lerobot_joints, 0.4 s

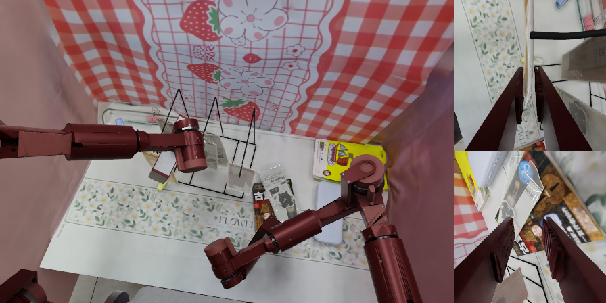R joints -3 101 -17 -109 56 117 -121, 327 -145 77, 60 -34 -72, -63 35 -69, 25. L joints 138 -90 -133 -92 -120 68 -146, 439 188 242, 9 34 -94, 98 -22 2, 9. Camera 85 -44 1146, 41 6 -91, 14 -99 0
{"right_j1.pos": -2.7, "right_j2.pos": 101.3, "right_j3.pos": -17.0, "right_j4.pos": -109.4, "right_j5.pos": 55.5, "right_j6.pos": 117.3, "right_j7.pos": -120.9, "right_grip.pos": 28, "left_j1.pos": 138.5, "left_j2.pos": -90.4, "left_j3.pos": -133.4, "left_j4.pos": -91.8, "left_j5.pos": -120.1, "left_j6.pos": 67.8, "left_j7.pos": -145.5, "left_grip.pos": 10}

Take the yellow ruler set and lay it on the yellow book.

{"right_j1.pos": -2.7, "right_j2.pos": 101.3, "right_j3.pos": -17.0, "right_j4.pos": -109.4, "right_j5.pos": 55.5, "right_j6.pos": 117.3, "right_j7.pos": -120.9, "right_grip.pos": 26, "left_j1.pos": 135.9, "left_j2.pos": -91.2, "left_j3.pos": -132.1, "left_j4.pos": -92.9, "left_j5.pos": -123.5, "left_j6.pos": 67.1, "left_j7.pos": -145.4, "left_grip.pos": 0}
